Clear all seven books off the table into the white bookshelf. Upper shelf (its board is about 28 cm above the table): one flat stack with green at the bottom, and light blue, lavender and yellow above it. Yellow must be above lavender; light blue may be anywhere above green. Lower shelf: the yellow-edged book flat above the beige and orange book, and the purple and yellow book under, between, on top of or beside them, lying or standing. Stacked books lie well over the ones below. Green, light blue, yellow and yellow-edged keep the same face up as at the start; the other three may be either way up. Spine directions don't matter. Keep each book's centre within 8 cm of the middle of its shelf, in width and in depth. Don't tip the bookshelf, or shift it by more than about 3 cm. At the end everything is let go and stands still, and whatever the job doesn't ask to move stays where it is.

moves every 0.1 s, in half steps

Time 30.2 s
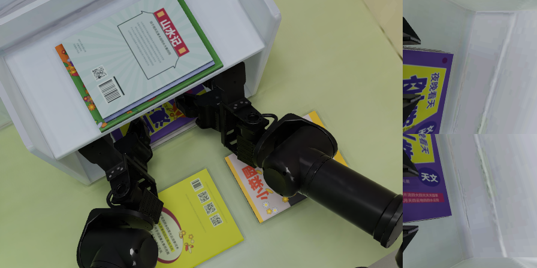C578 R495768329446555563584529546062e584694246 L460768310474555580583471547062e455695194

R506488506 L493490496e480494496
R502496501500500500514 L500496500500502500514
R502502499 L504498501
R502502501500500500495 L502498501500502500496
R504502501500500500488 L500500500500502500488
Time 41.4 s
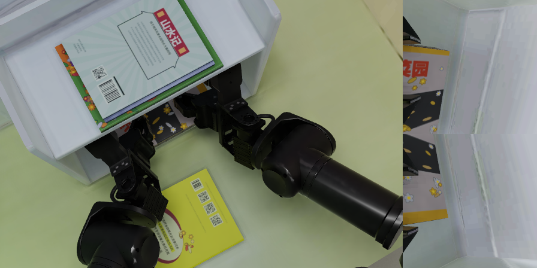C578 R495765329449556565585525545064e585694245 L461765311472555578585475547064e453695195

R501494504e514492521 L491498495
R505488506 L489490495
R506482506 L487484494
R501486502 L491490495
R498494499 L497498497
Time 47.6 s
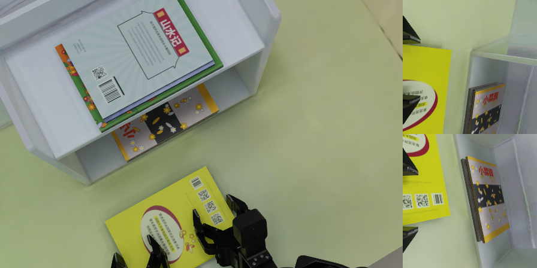C578 R507766267456556570589519541065e607695212 L471766248472557577587481546065e447686149

R473490477496494505500 L528490511504504495500
R473488479498494506500 L528490511504506495500
R473488479498494506500 L528490511504506495500
R473488479498494506500 L528490511504504495500
R476470484496494507500 L531472516504504495500
R478450491496494507500 L533452521504504495500
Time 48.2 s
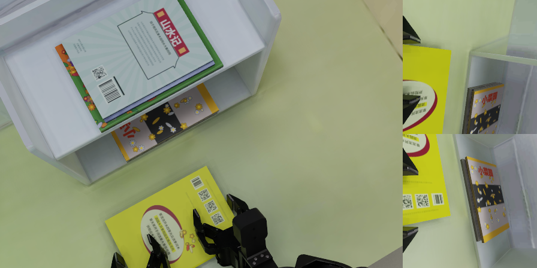C578 R508764267456557569589519541065e609695213 L471764248471557577586481546065e446685149

R479422500498494508500 L535422529506504495500
R480406504498492506500 L536406532506504495507
R482388511498492508500 L538388539506504494500
R483378514500492508506 L539380543504504493500
R485374516500492508500e525488514 L539374543506504494500
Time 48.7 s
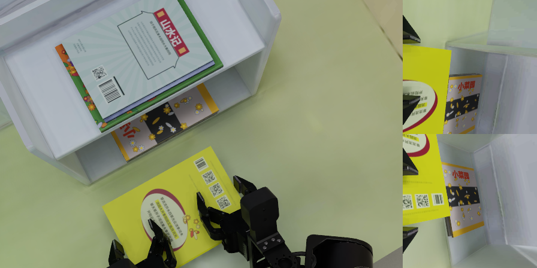C578 R509741274455557569589518542066e617692219 L473741255469557576586482548066e439682150

R483374514498492508500e517492512 L539374543506506494500e494500505
R486376510495494509500 L540374541507506492500e504506507
R484376510497492510500 L538374541507502492500
R484378512497490510500 L538374539505502491500
R484378512497490510500 L538374541507504492500
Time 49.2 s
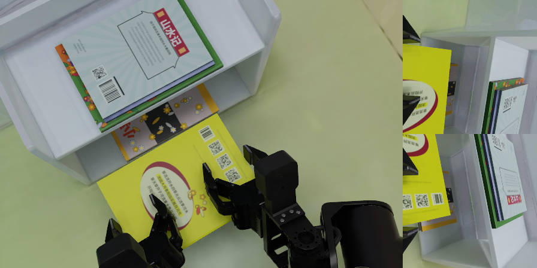C578 R512713282455557569589518542066e620690226 L476714262468557576585483550066e439684155

R483378514497490510500 L537374545507506492500
R483378514498488508500e463512539 L536376547507506492500e550548557
R471388535498488508500e443516551 L524386566509506492500e561552573
R460402550497490511500 L512402579507504490500
R444436569497490511500 L494438596507506492500
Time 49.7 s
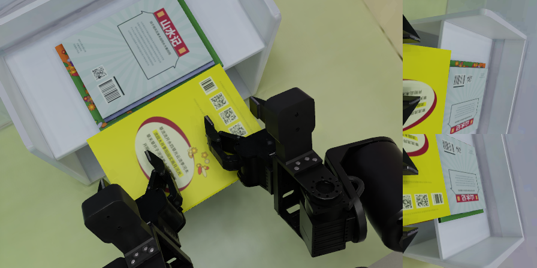C578 R511690296455557569588519543066e610691240 L476690276467557576584481551067e447693173

R432468578498490508500 L483468610506508494500
R427490580498488506500 L478492613504508495500e526510579
R426498580498488508500 L477500610504506495500e532510573
R430502571496490507500e444490548 L483506597502506492500
R435500562496492505500e445488542 L487504590502508494500
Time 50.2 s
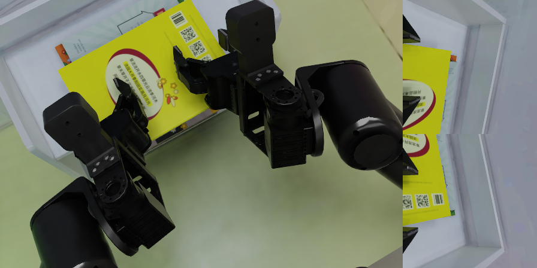C578 R500690321453556568588520544066e598688255 L465689301467555576584480551067e448693191

R444500548498492506500 L496504576502508494500
R447502536499490504500 L499506565502508494500
R456512514497490503500 L510514543501508496500
R463516497499492504500 L517518528501508496500
R471518485499492504500 L525520514500508494500
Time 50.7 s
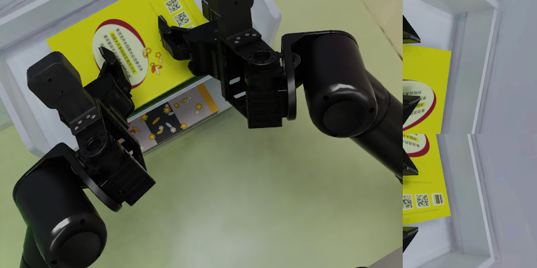C578 R495693332453556569588520544065e593686260 L459693312467555577584480550066e447691197

R473516479496492505500e506498502 L527516506500506494500
R479512479496492505500e509496505 L526512504501508496500
R482508482497490503500 L525510501501508496500
R488504486497490503500 L515506498501508496500
R495502490497492503500 L509504497501506496500
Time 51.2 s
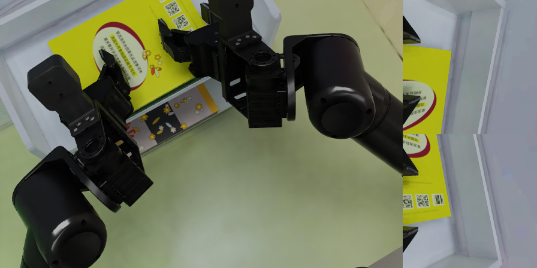C578 R495695332451556567587521545064e595685261 L459695312469556577585479549065e447692196

R501498496498494501500 L502500494501506496500
R506496502 L498500493
R507488504 L494492494
R510482507 L492486493
R508484507502500501514 L493490496
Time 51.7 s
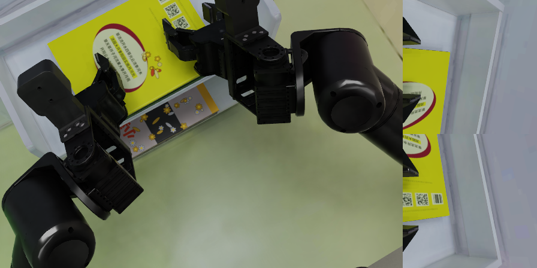C578 R496694331449556565585522547064e597684262 L458694311472556578585477547063e445691194

R505490506 L496496499e508504502
R501496502500500500496 Le510504503
R501496502500500500488
R501496502500500500490
R501496502
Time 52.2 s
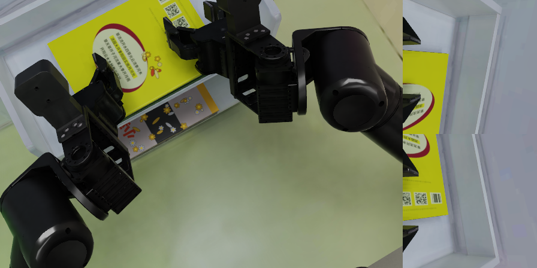C578 R496694332449556565585522547062e597684262 L457694310471556578585478547063e445691194

R501496502
R501496502
R501496502
hold
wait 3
R504488495 L504486493
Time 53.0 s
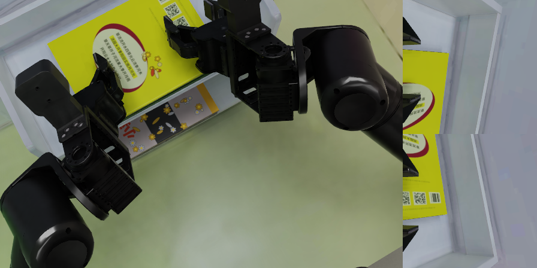C578 R497693332449557565585522547062e597684262 L458693310472556578585478547063e446692193

R508476488 L508474488
R519474466 L518474468
R528480448 L528480450
R539494426 L541492429
R545500415 L547498416e534520437
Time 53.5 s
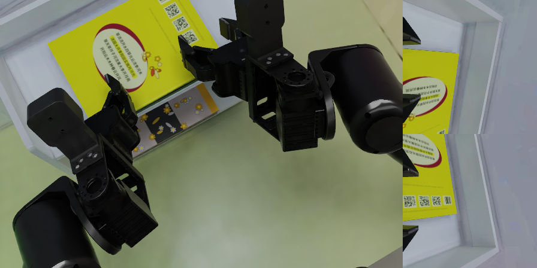C578 R503688320449556566585522547062e603686257 L464688298471555578585478547063e448693187

R548504410 L550502411e541520429
R548504410 L550502411
R543504421e547512435 L545504422
R536504431e540508439 L539504433
R527504452 L527504452e533504454
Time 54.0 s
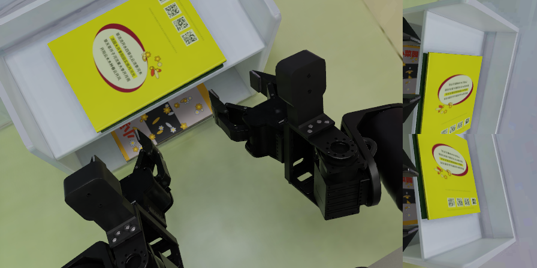C578 R513688301449556565585522548062e614688244 L475688280471555578585478547063e454696172

R519504466 L521504467e536506465
R509502484 L510502482
R504502495 L504502493
hold
hold
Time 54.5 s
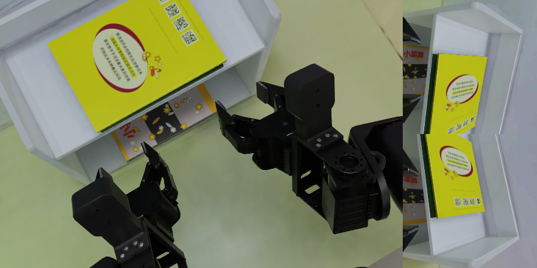C578 R515688298449556565585522547062e617688241 L476689276471556578585478547063e458696168

hold
hold
hold
hold
hold
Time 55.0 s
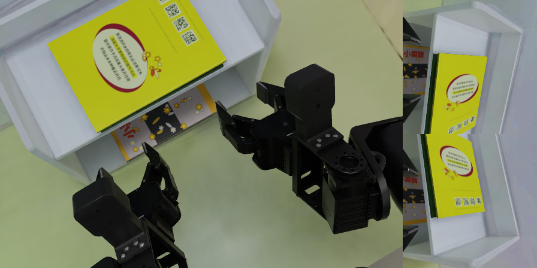C578 R515688298449556565585522547062e617688241 L477689276472556578585478547063e458696168

hold
hold
hold
hold
hold
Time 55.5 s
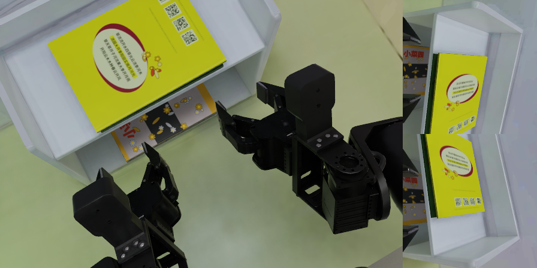C578 R515688298449556565585522547062e617688241 L477689276472556578585478547063e458696168

done
